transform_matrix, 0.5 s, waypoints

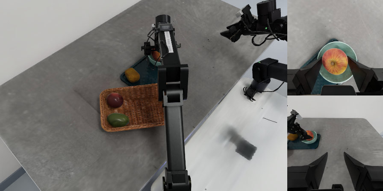R 229 -349 178, 82 -3 -58, -3 -100 1, 48. L 432 -148 68, 35 -36 -87, -72 -70 0, 73. Camera -29 486 814, 38 -44 -81, -75 -66 0
right matrix: 0.577 -0.032 0.816 0.229 -0.014 -0.999 -0.029 -0.349 0.816 0.005 -0.578 0.178; gripper: 0.048
left matrix: 0.603 -0.715 0.353 0.432 -0.620 -0.699 -0.356 -0.148 0.502 -0.004 -0.865 0.068; gripper: 0.073

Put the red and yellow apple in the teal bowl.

right matrix: 0.572 -0.036 0.819 0.229 -0.021 -0.999 -0.029 -0.349 0.820 -0.001 -0.572 0.178
left matrix: 0.597 -0.726 0.341 0.430 -0.629 -0.688 -0.362 -0.151 0.498 0.002 -0.867 0.060; gripper: 0.083
